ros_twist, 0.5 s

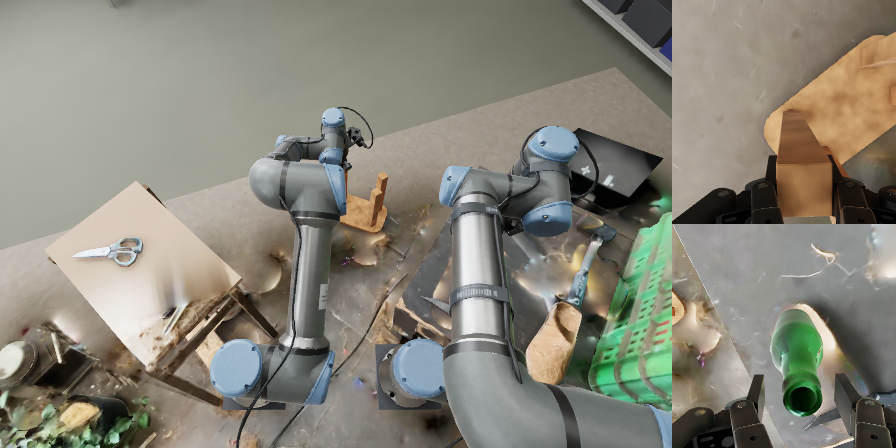R 340 -411 643, 0 0 -100, -83 -56 0, 50. L 802 -35 263, 7 -10 -99, -85 -52 -1, 32. Camera -88 -24 1460, 47 1 -88, 0 -100 -1

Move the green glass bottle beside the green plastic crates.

right_twist: {linear: {x: 0.001, y: 0.000, z: -0.017}, angular: {x: 0.00, y: 0.00, z: 0.00}}
right_gripper: {position: 0.050}
left_twist: {linear: {x: 0.000, y: 0.000, z: 0.000}, angular: {x: 0.00, y: 0.00, z: 0.00}}
left_gripper: {position: 0.000}
